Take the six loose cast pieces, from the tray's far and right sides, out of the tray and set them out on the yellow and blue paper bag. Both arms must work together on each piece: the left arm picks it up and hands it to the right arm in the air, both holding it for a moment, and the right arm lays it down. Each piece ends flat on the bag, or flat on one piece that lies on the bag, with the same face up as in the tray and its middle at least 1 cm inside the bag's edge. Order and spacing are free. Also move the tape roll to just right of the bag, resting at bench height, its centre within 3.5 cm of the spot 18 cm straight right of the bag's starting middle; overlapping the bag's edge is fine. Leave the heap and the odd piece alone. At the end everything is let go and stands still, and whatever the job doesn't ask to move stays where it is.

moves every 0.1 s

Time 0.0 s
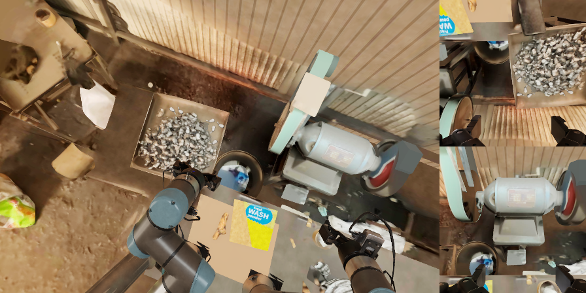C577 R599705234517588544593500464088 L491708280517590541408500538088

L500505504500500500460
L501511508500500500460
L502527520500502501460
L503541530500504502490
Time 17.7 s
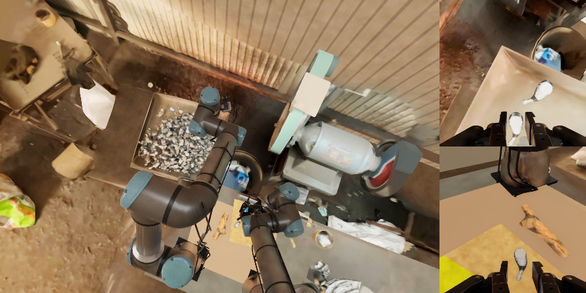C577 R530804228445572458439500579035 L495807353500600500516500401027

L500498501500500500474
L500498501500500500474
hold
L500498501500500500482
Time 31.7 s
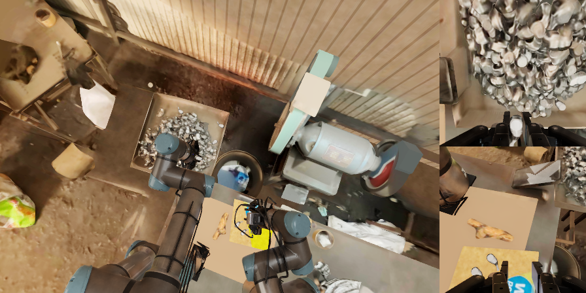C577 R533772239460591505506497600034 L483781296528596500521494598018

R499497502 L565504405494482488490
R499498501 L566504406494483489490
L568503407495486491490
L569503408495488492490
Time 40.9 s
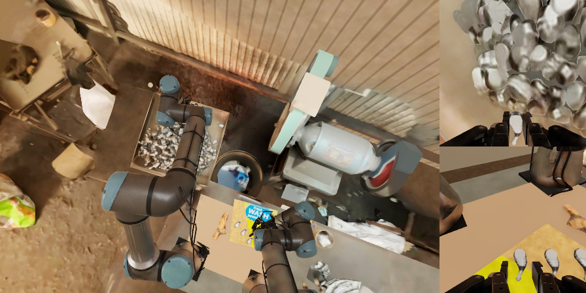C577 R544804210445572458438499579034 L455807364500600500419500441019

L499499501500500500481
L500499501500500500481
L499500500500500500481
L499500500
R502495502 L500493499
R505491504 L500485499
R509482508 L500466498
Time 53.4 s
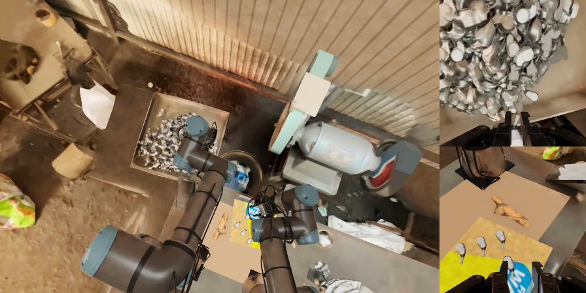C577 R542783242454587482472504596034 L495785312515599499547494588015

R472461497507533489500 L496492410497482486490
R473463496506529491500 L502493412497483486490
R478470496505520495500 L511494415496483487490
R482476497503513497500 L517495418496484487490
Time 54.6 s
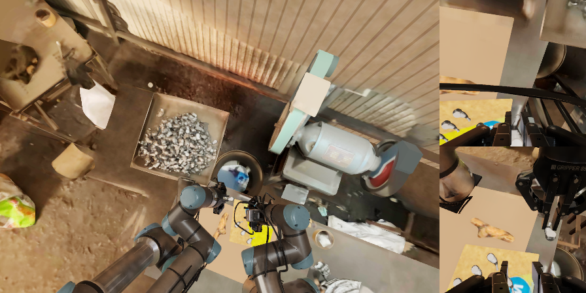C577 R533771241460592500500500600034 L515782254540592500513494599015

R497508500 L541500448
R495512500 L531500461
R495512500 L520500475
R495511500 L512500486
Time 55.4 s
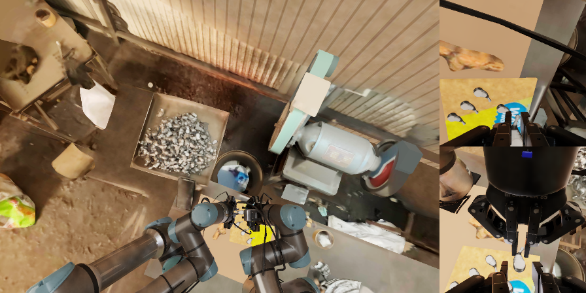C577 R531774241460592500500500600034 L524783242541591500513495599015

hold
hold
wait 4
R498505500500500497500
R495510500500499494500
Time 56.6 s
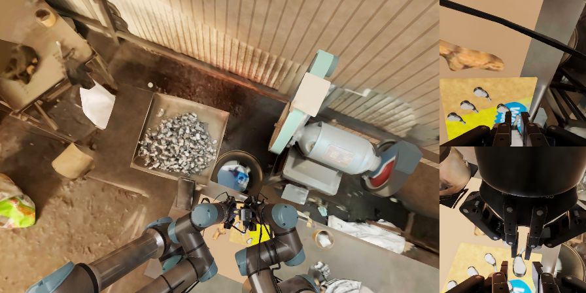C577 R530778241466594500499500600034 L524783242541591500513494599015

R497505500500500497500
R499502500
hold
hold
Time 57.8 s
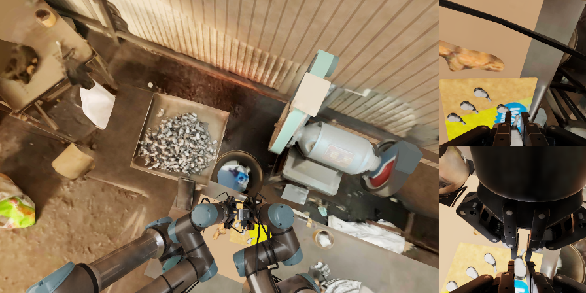C577 R529779241468595500499500600018 L524783242541591500513494599015

R500500500500500500483 L500499500500500500514
L500499500500500500512
L493495501500500500512
L487491501500500500512
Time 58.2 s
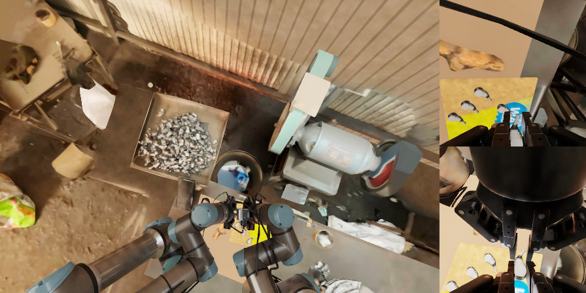C577 R529779241468595500499500600018 L524782242541591500513494599023

L478488507500500500508
L471485512
R503503499 L469488524504509502500
R506505497500499500490 L469491534508518503500
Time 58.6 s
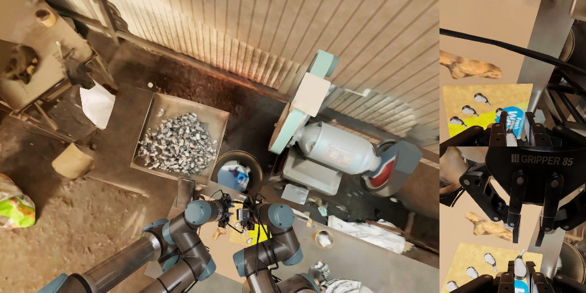C577 R529779241468595500499500600018 L518779244540591500515494599026

R513511493498493503490 L471497549515535506500
R518516490495488506490 L473503561520550508500
R524522486492477513490 L476507569524566510500
R529527482489469518490 L478511574527577512500
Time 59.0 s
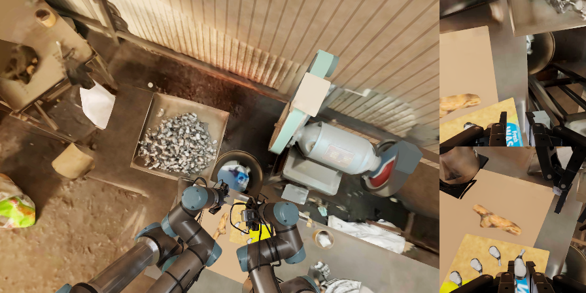C577 R533783238465593493489504599018 L512779257535594500549482586026

R531529481489463525490 L480513575527585513500
R533531480489459530490 L482515578527593514500
R531531481490462532490 L482516580526600515500
R529530483492466531490 L483517582525606516500
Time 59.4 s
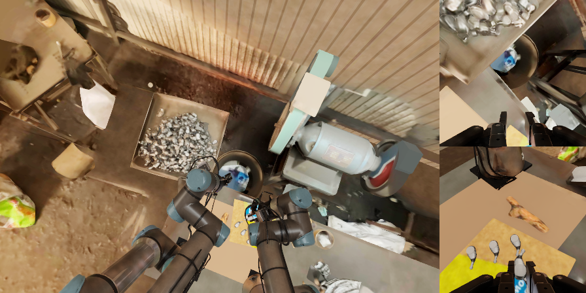C577 R541791233452582470456507590018 L509781271527596500588476542026

R525529486494475526490 L482518586523612516500
R522529488496482520490 L482518589522617517500
R518529490498489513490 L481520596519622517500
R515529492499494508490 L479522602516626517500
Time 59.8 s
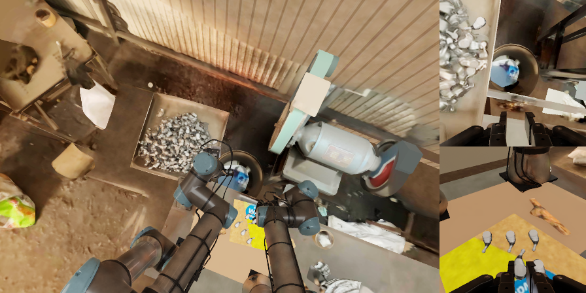C577 R546798230444571458440501580018 L507783285517598500596483478026

R511524494499497504490 L479525606513623517500
R507519497 L478528610510620517500
R505513497 L478533609507602515500
R503508498 L478538606505585513500
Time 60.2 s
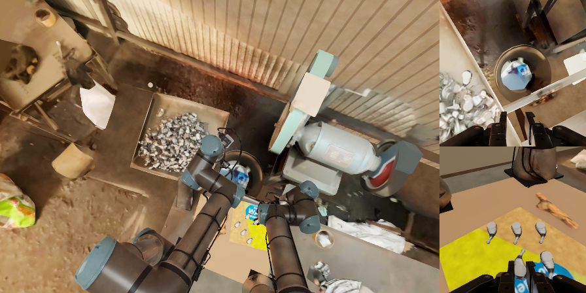C577 R548803229443570456439500579018 L504787302508600500564495423026

R502504499 L479544594503566510500
R501502499 L481548578501548507500
L485544556500531505500
L490537536500517503500
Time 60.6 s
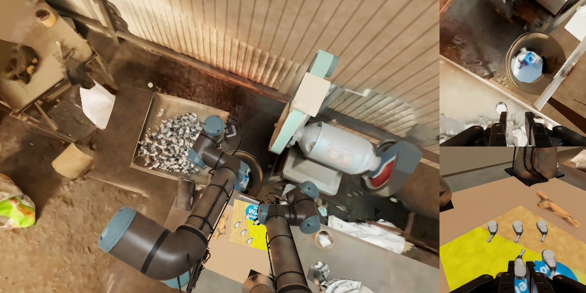C577 R549804229443570456439500579018 L500797321501600500524500403026

L493525520500508502500
L496516511500503501500
L497509505
L498505503
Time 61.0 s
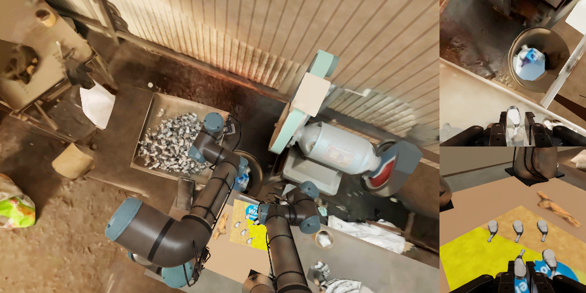C577 R549804229443570456439500579018 L499802324500600500520500402026

L499503501
L499501501
hold
hold
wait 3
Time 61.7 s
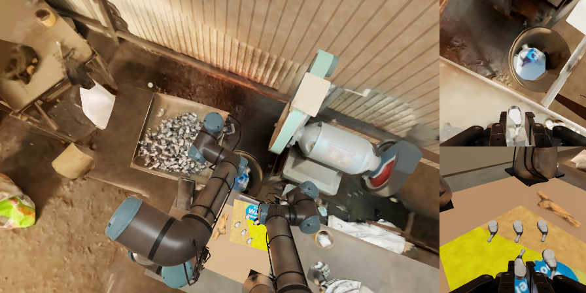C577 R549804229443570456439500579018 L499802325500600500520500402026

R500500501500500500515 L500504500500499500500
R500500501500500500515 L500508500500497500500
R500500501500500500515 L500508500
R500500501500500500515 L499511499
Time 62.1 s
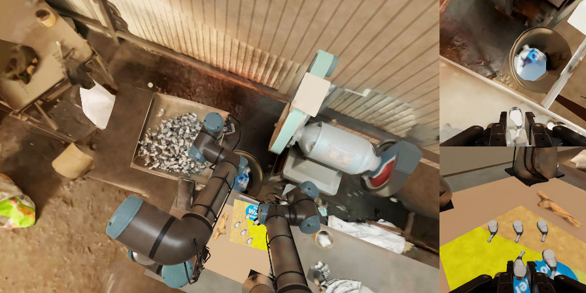C577 R549804229443570456439500579027 L499803325500600500521500402026

R500500500500500500512 L499513499
L499515499
L499514499
L500511499
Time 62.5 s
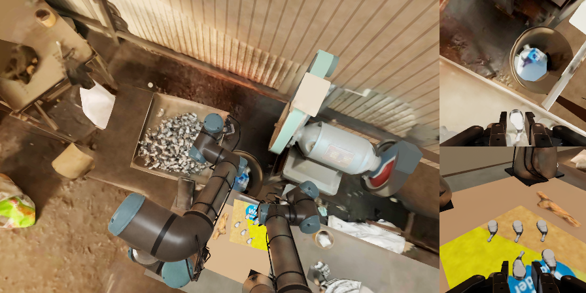C577 R549804229443570456439500579033 L499806325500600500522500403026

L500507498
L500504498
L500503498
L500502498
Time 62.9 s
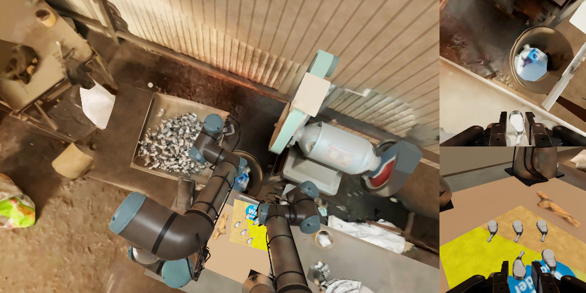C577 R549804229443570456439500579033 L499807325500600500522500403026

hold
hold
hold
hold
L500500500500500500474
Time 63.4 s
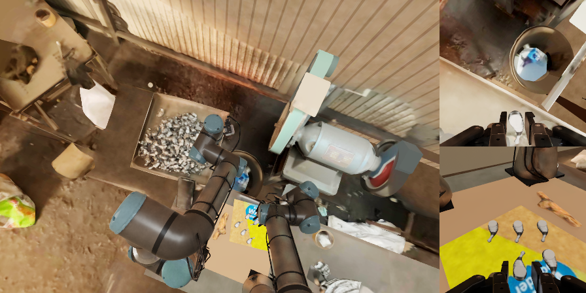C577 R549804229443570456439500579033 L499807325500600500523500403026

L500499500500500500474
L500499500500500500474
hold
L500499500500500500480
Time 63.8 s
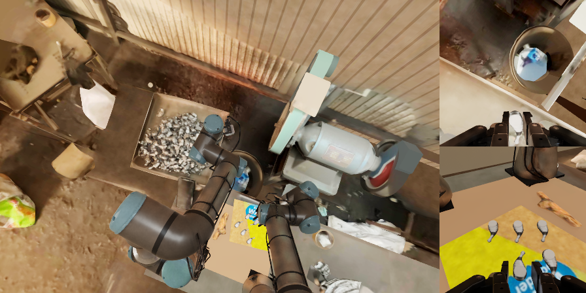C577 R549804229443570456439500579033 L499807325500600500523500403020

L500499500500500500480
R502495503 L499492499500500500480
R505491505 L499484498
R509483508 L498470496500499499490
R512476511501502499500 L498457493501497499490
R511473512502505496500 L496451486501488498490
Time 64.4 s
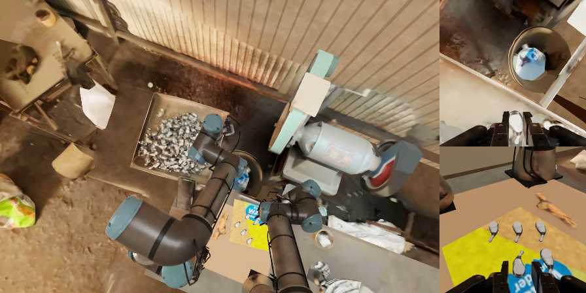C577 R551801230443570456439500579033 L498802323500600499524500403020

R508471512503509493500 L493449478500479496490
R503469511504514489500 L490454465499466494490
R498469511504519487500 L486460454498456493490
R491468510506525484500 L484468445497446491490
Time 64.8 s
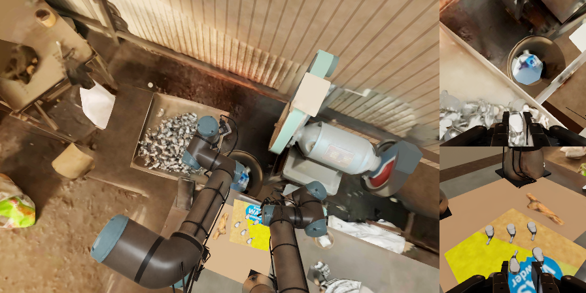C577 R552794233445575464448503585033 L496791316504600499547498412020

R485467509507530482500 L482475439496439491490
R478465509509537481500 L485481437494435490490
R473464509510543481500 L488485437493433490490
R468462508512546484500 L495489436490430489490
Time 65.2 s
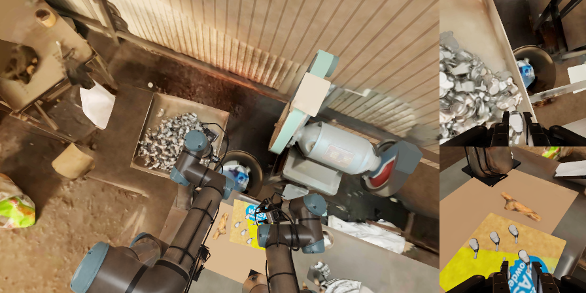C577 R547786236451586485475503597033 L493786301512599499584489447020

R464462508513548486500 L502491436489427489490
R465463507512543491500 L511492434486423488490
R466465506511537494500 L518493432483420487490
R472471505509526497500 L528494430479417487490
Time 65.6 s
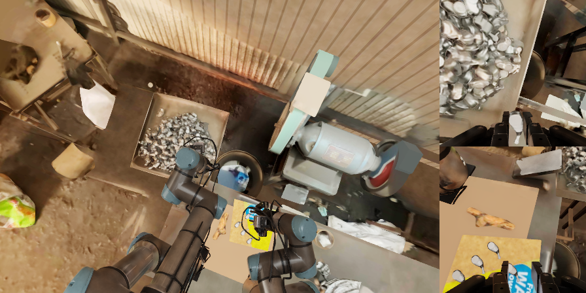C577 R539777237459591510511494599033 L494784285522598499597478508020

R477477504506516499500 L536495427476414486490
R485485502503509500500 L545496424473414486490
R491491501502504500500 L540497438477431489490
R495495500 L547497434475430488490
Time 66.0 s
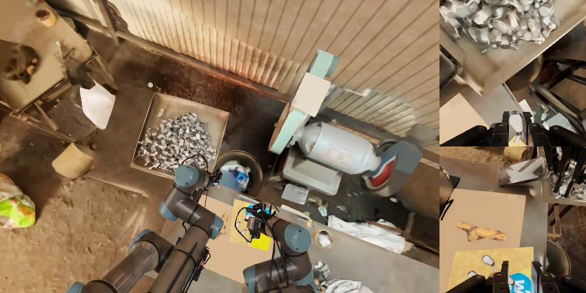C577 R534772238461591517521490597033 L502783271532595499573476564020

R497497500 L539498447480444490490
L546498441482451492490
L552498436483458493490
R498504501 L553498436488470495490
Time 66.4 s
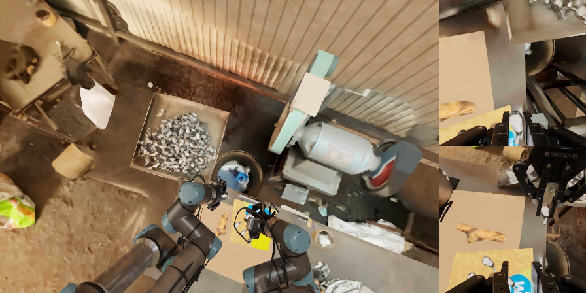C577 R534772238462591518521490597033 L513782256538592499538485591020

R497508502 L552498438492481496490
R493517503 L542499450496490498490
R490525504 L532499462498495498490
R490525504 L520499476
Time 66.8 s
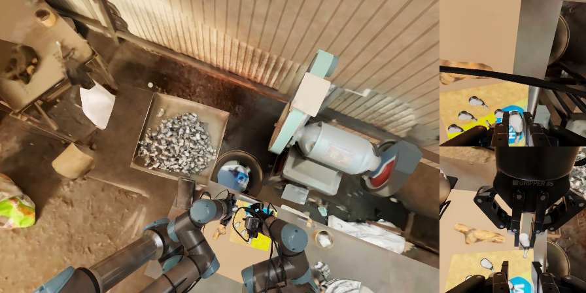C577 R532775239461590518521489597033 L523782244540592499526489596020

R491523504 L512499486
R494516503 L506499493
R497510502 L503499497
R498506501 L502499499
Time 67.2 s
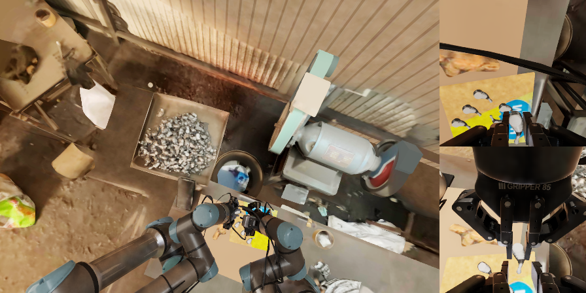C577 R531779240461590518521489597033 L525782241541591499525489596020

R499503500
R500502500
hold
hold
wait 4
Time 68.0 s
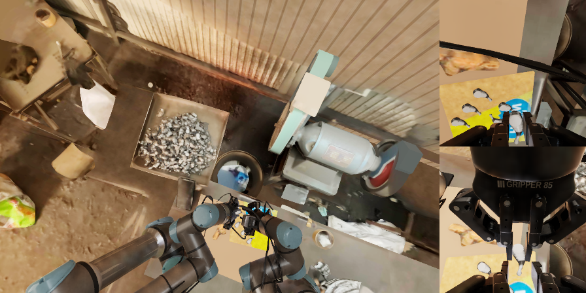C577 R531780240462591518521490597033 L526782241541591500525489596020

R500499500500500500468
R500499499500500500468
R500499499500500500468
hold
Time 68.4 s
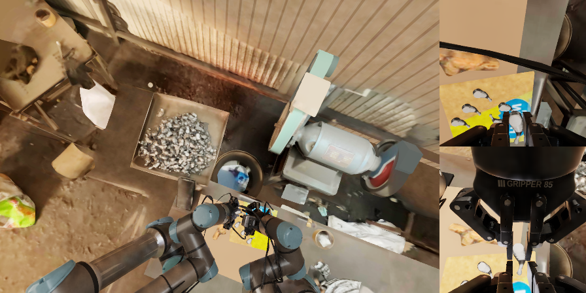C577 R531780240462591518521490597022 L526782241541591500525489596020

R499499500500500500479
R499500500500500500490
R499500500500500500490
R499500500500500500490 L499501500500500500532
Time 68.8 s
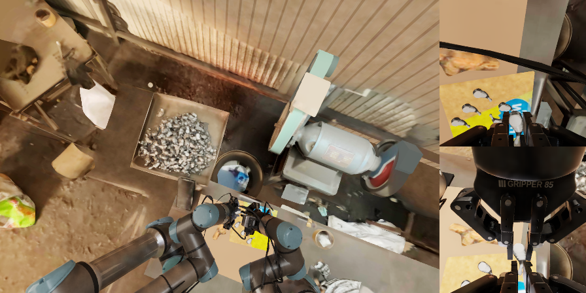C577 R531780240462591518521490597011 L526782241541591500525489596020

L499501500500500500532
L495498501500500501532
L490494502499500501532
L479488504499500502525
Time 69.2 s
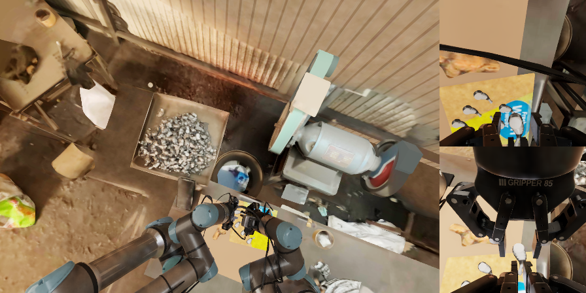C577 R530780240462591518521490597011 L524782241540591499525489596047

L471481507498500502510
R505503497 L462476513497501502500
R510506494499498500490 L456473518497501502500
R520513487496487501490 L450470526496501503500
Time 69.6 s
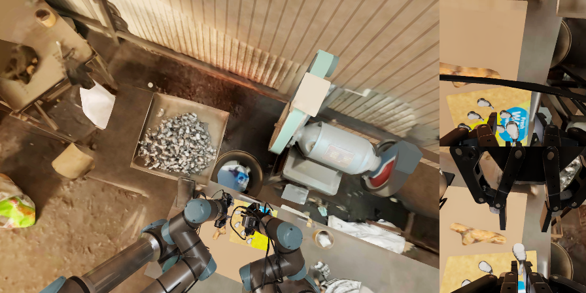C577 R531780239461591517520490597011 L516777244539592497526492596052

R529519480494477501490 L445468533496501503500
R537525474490462505490 L441466540496501504500
R532520478492465506490 L453474532497501503500
R536522474490455510490 L451474536496501503500
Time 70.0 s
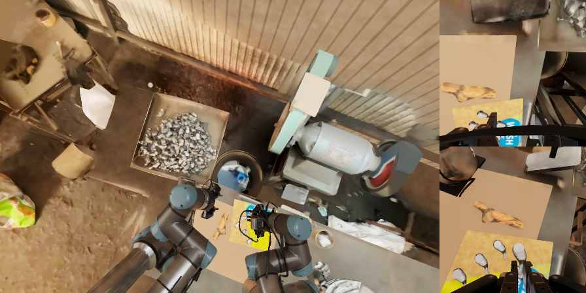C577 R538785234458591504500496600011 L504770252536593495527495596052

R538524473490451515490 L454476534496501502500
R542528470489446519490 L455476535496500503500
R541531470490451520490 L462480529497500502500
R540534471491458520490 L470484524
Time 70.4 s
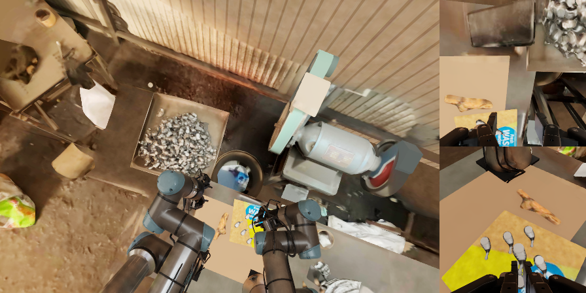C577 R548792227452584475457502590011 L493764261533594491527499596052

R534535475494470516490 L481489515
R529536480496482511490 L489493509
R521531485498490507490 L494496505
R516525490499495503490 L497498503
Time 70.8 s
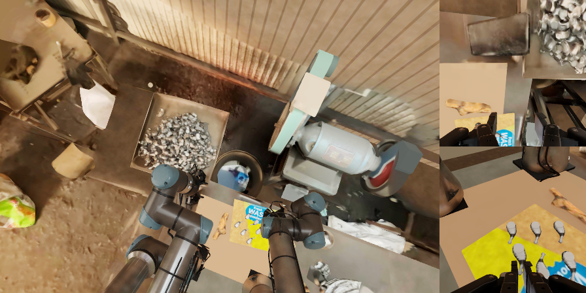C577 R555800222449577462440500580010 L489762263533594491527500596052

R510517494 L499499502
R506511496
R504506497
R502504498
